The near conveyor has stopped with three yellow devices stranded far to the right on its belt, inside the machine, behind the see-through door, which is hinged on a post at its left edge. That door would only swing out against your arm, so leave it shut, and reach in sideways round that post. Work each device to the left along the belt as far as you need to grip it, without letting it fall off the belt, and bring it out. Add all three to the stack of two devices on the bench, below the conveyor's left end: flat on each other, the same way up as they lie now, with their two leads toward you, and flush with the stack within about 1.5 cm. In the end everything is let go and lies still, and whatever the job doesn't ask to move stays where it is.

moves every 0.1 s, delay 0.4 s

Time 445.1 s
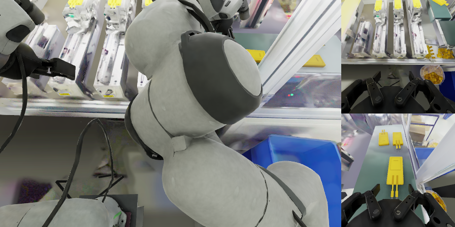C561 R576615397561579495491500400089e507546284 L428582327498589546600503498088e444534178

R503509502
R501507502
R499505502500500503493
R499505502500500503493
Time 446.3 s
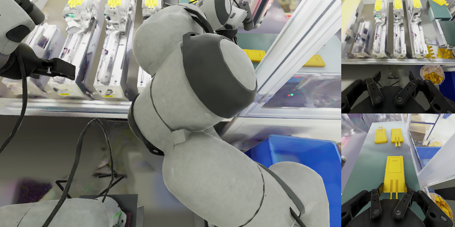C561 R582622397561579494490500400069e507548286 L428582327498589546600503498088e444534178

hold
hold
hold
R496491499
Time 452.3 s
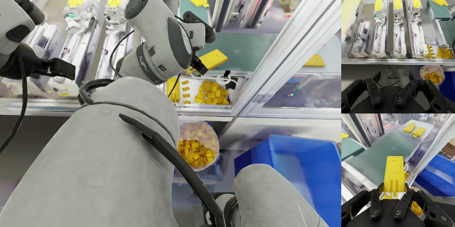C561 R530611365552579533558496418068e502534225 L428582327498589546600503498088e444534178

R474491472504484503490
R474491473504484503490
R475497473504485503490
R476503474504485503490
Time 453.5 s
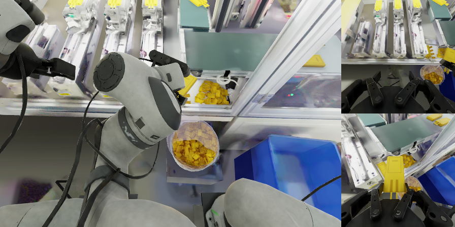C561 R507621338535582545583495445068e518532199 L428582327498589546600503498088e444534178

R500534510503499505490
R502525511503500504490
R503525517503498504490
R503526523504496504490
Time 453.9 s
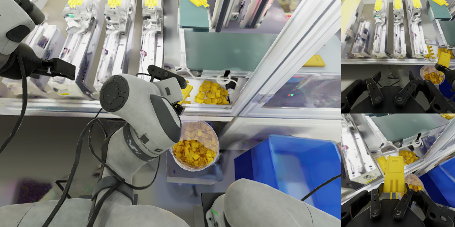C561 R506631335532583546586495449068e517532201 L428582327498589546600503498088e444534178

R503522523504496504490
R506522527504493504490
R508520531504491503490
R509518535504488502490
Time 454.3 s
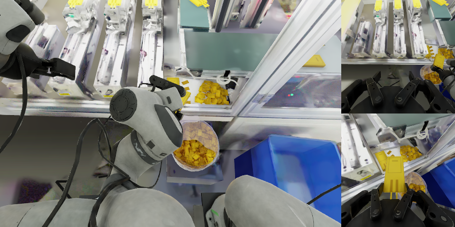C561 R506642336530584546587495451068e514530208 L428582327498589546600503498088e444534178

R511515538504487501490
R511510539504486501490
R511506540504485501490
R510503539504485500490
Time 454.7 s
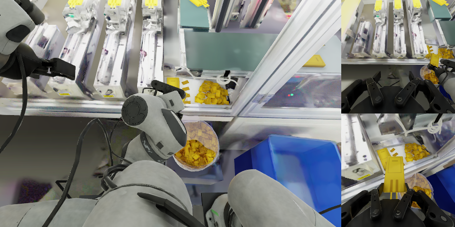C561 R506652342524584549592498460068e510528222 L428582327498589546600503498088e444534178

R509501539504485500490
R509500538504486500490
R510500537505486500490
R512501536505486499490
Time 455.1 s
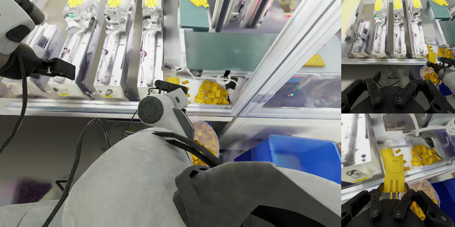C561 R507656350517583553596499472068e509526236 L428582327498589546600503498088e444534178

R513501535505487499490
R514501533505488498490
R514501532504488498490
R511504527504492498490e504508533
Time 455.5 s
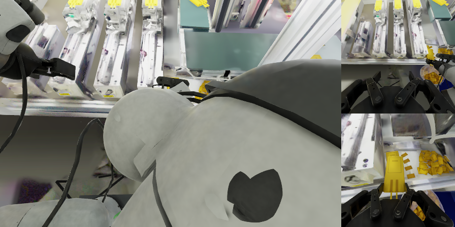C561 R507658359506582557599501488068e511525253 L428582327498589546600503498088e444534178

R509507522503495498490
R507508518503497498490
R507508515503498497490
R505507516504499497490
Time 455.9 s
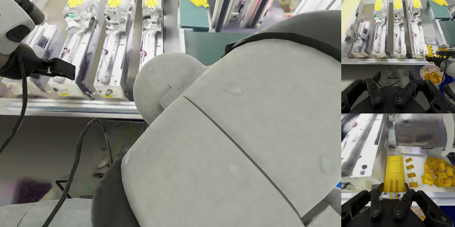C561 R508660366500581558600501497068e514525262 L428582327498589546600503498088e444534178

R504507518504499497490
R503509519504499497490
R502509520504499497490
R502508520504499497490
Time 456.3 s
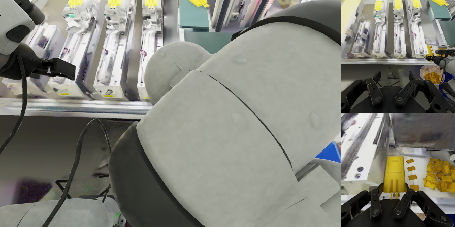C561 R508662367499582557600502499068e515526267 L428582327498589546600503498088e444534178

R502507519505499497490
R501505518505499497490
R501505514504499498490
R501504512504499498490
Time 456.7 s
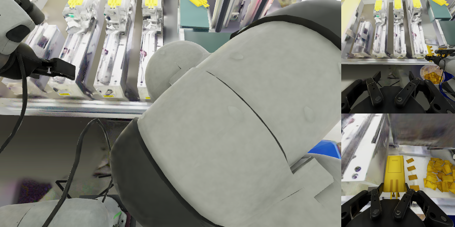C561 R508663368499582557600502498068e515527268 L428582327498589546600503498088e444534178

R501504511504499498490
R501504511504499498490
R501503510503499498490
R501503509503499499490
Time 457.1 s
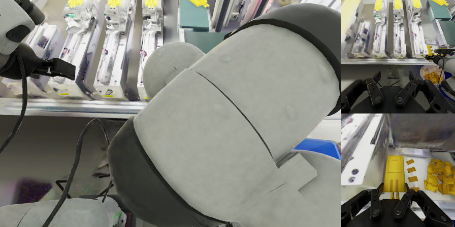C561 R508663369500582558600501499068e514528269 L428582327498589546600503498088e444534178

R501502507
R501502504
R501502503
R501502503
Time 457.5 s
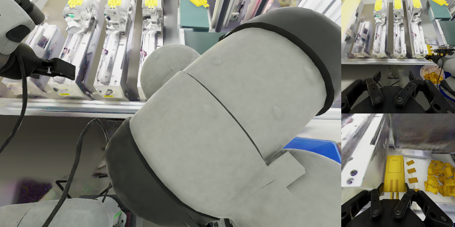C561 R508664371500581559600500500068e513529269 L428582327498589546600503498088e444534178

R501502503
R501502503
R501502503
R501502503
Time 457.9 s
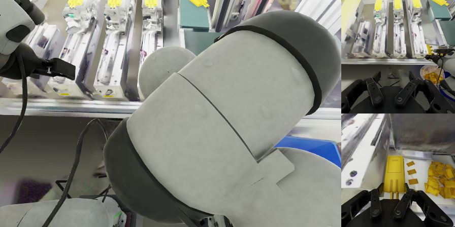C561 R508664371500580560600500500068e512530270 L428582327498589546600503498088e444534178

R501502503
R501502503
R501502503
R501502503
R501502503500501499514
R501502503500501499509
R501502503500501499509
R497500502
R497491495
R497483490
R497473482
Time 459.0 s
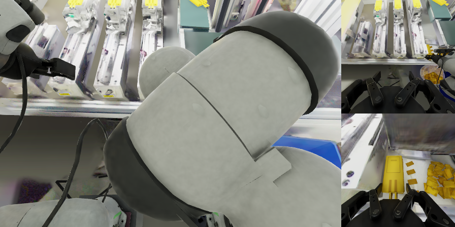C561 R509664372501580560600500500077e512530270 L428582327498589546600503498088e444534178

R497465474
R496462467
R496464461496500501500
R496469460495500502512
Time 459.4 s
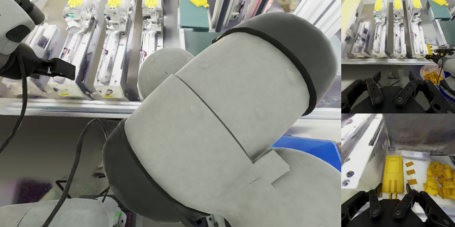C561 R509662372501579561600499500077e512529267 L428582327498589546600503498088e444534178

R496474460494500503512
R497478464494500503510
R500481468493502503500
R514486473492505501500
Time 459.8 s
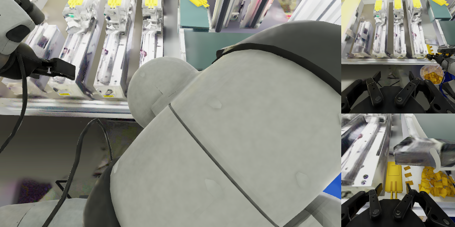C561 R510651368504576565600497498079e513525256 L428582327498589546600503498088e444534178

R525489476491508499500
R531487481491512499500
R534482486492515499500
R538476493493518498500
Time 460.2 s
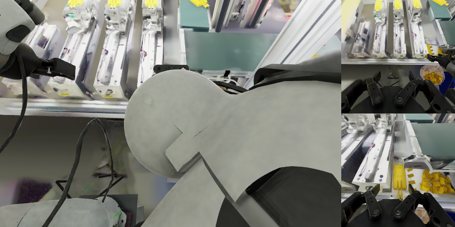C561 R503640364500575567600501499089e517520245 L428582327498589546600503498088e444534178

R541470499494521497500
R547464506495525496500
R553461510496528497500
R562463514497531497500
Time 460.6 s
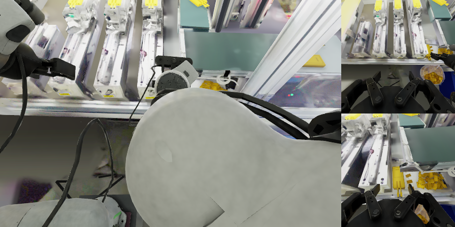C561 R507631364504576564599503489089e519518235 L428582327498589546600503498088e444534178

R569466516498532497500
R571477516497530497500
R570485514497528497500
R566492512496526498500
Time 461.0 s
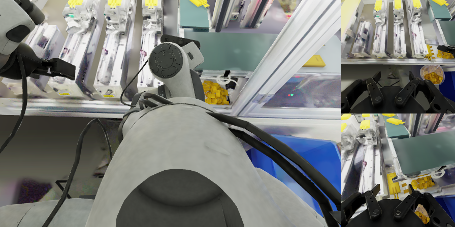C561 R515617370518576562595503469089e514523227 L428582327498589546600503498088e444534178

R552500504495520499500
R551503503495519499500
R553504503495520499500
R558502505495522498500
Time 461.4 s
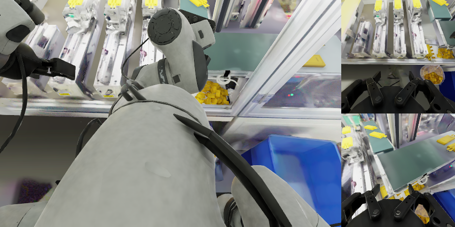C561 R531606380534574558584503447089e506529228 L428582327498589546600503498088e444534178

R551504501495519498500
R553504500495519499500
R555505499495521499500
R560504500495523499500
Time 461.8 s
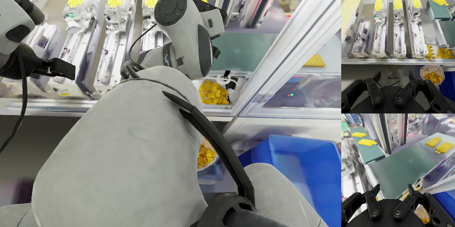C561 R539603385541573554577503437089e502532234 L428582327498589546600503498088e444534178

R550505496495519499500
R552505496495519499500
R554506494496520499500
R559505495496523499500
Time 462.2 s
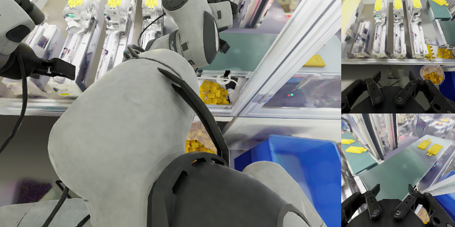C561 R550601389550572548567503426089e499535242 L428582327498589546600503498088e444534178

R549506492496519500500
R552506492496519500500
R553506490496520500500
R559506490496523500500
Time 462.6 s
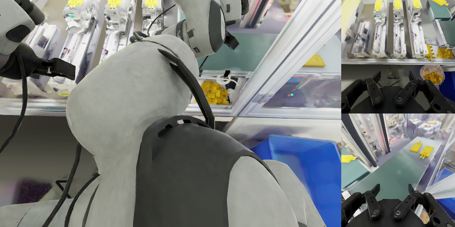C561 R563600393558571540555503417089e498538251 L428582327498589546600503498088e444534178

R549505489495519500500
R551505489496519500500
R552504489496520500500
R557504488496523500500
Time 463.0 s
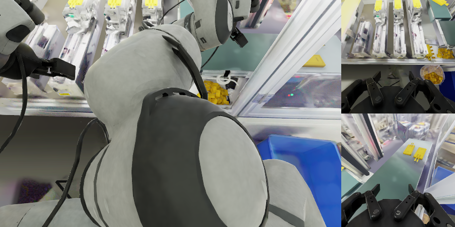C561 R573600395563570534545503411089e498541259 L428582327498589546600503498088e444534178

R547504487496519500500e505514531
R549503488496519500500e508515534
R550503488497520500500
R550503488497521500500
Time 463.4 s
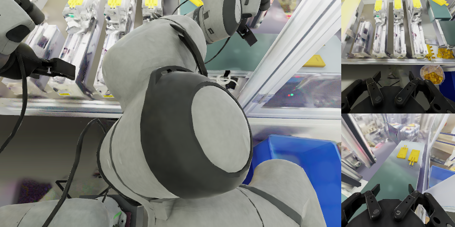C561 R585600397568569525532503405089e499544269 L428582327498589546600503498088e444534178

R544502488497519501500
R540502487497518501500
R534501486497516501500
R530500486497515502500
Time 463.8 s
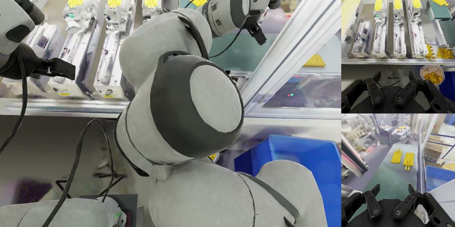C561 R597600399572568515519502402089e501548278 L428582327498589546600503498088e444534178

R526499485498514502500
R523499484498512502500
R521499483498511502500
R519499482498511502500
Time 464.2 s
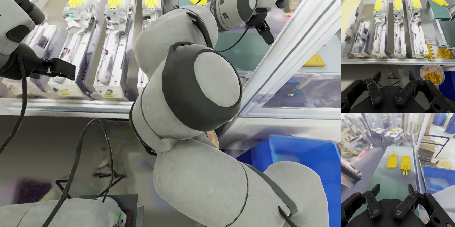C561 R606601400574567507508501400089e505551286 L428582327498589546600503498088e444534178

R518499482497511503500
R518498482497511503500
R518498482498510503500
R515498482498509503500
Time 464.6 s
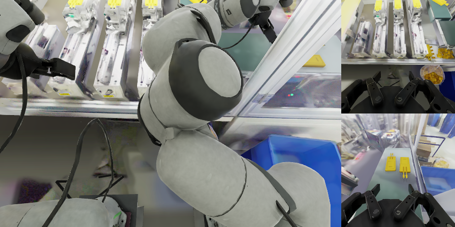C561 R610601401575566503503502400089e507553290 L428582327498589546600503498088e444534178

R512498481498508503500
R509498480498507503500
R508498480498507503500
R507498480498507503500
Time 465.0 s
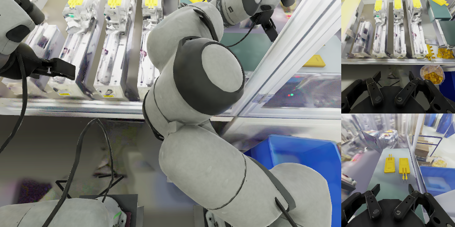C561 R613601402575566500499501400089e509554293 L428582327498589546600503498088e444534178

R508498480498507503500
R507497482498506503500
R506496487499504502500
R503497492
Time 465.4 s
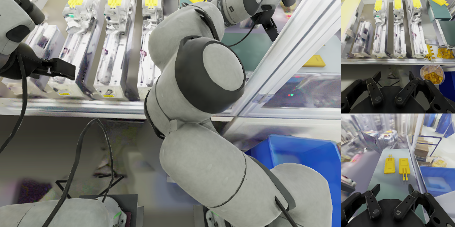C561 R614601401575566499498501400089e509554293 L428582327498589546600503498088e444534178

R499499496
R497501498
R497502499
R497502500
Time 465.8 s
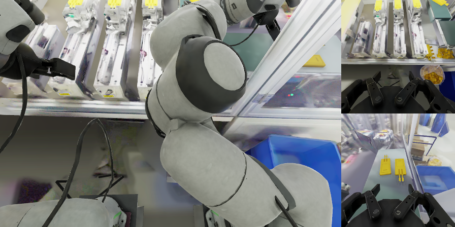C561 R616600397574567494492500400089e510554294 L428582327498589546600503498088e444534178

R497502500
R497502500
R498502500
R499502499
R499502499
R500502499
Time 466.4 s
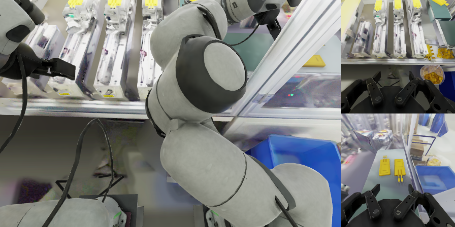C561 R616600397574567494492500400089e510554294 L428582327498589546600503498088e444534178

hold
hold
hold
hold
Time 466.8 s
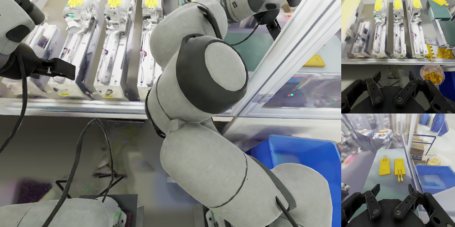C561 R615600396573568494492500400089e510554293 L428582327498589546600503498088e444534178

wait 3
Re495513504
Re491527507
R502498501e487542510
R504495498499501496500e485555513
R504496498498501495500e486558513
R502498501498501494500
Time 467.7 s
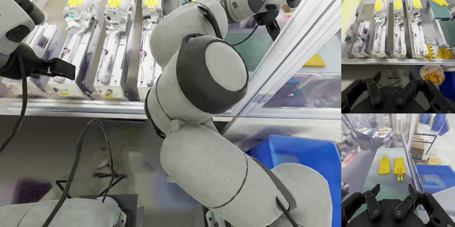C561 R614602397571571496494500400089e508557294 L428582327498589546600503498088e444534178

R502499502498500495500
R502500502
R503499501
R503497500501501503500
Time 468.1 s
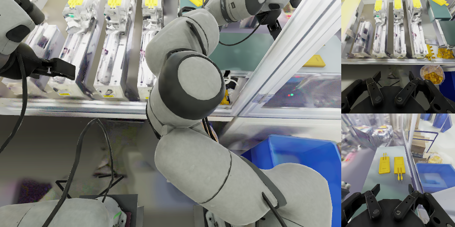C561 R615601396572569495493500400089e506564295 L428582327498589546600503498088e444534178

R501497500501500504500
R499498500501500504500
R496501501501500504500
R495503501501500504500
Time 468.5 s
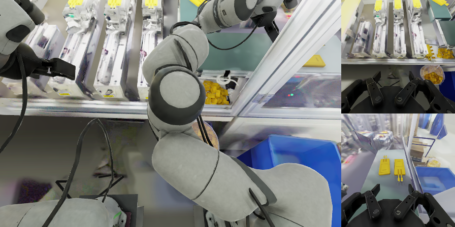C561 R616601397576565493493498400089e504573297 L428582327498589546600503498088e444534178

R495504501501500503500
R496504500
R497505500
R498504500
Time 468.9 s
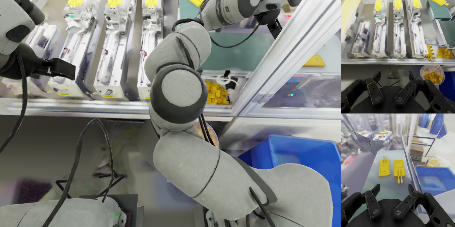C561 R616600396575566494492499400089e505572297 L428582327498589546600503498088e444534178

R499502499
hold
hold
hold
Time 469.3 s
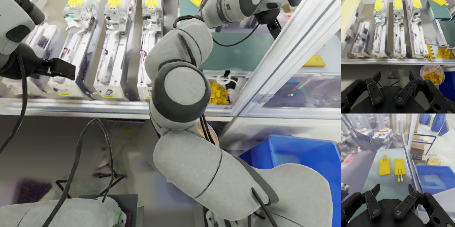C561 R616601397573568494493499400089e506570297 L428582327498589546600503498088e444534178

R501499499
R502499499
R502499499
R502499499
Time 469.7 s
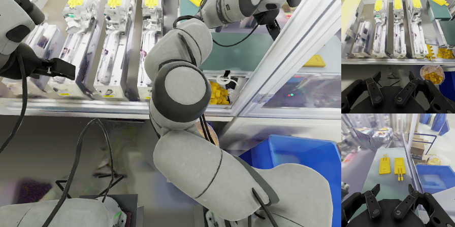C561 R615601397573569494493499400089e506570297 L428582327498589546600503498088e444534178

R502499499
R502499499
hold
hold
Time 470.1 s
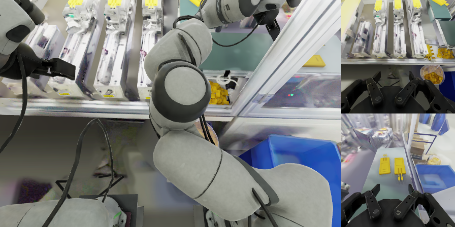C561 R615601397573569494492500400089e505570297 L428582327498589546600503498088e444534178

hold
hold
hold
hold
hold
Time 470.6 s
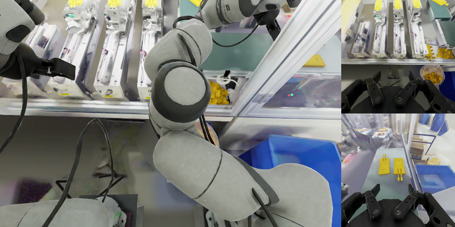C561 R615601396573568494492499400089e505570297 L428582327498589546600503498088e444534178

R508503498500500502490
R516507495500500504490
R527512492500501508492
R532515492500501510500
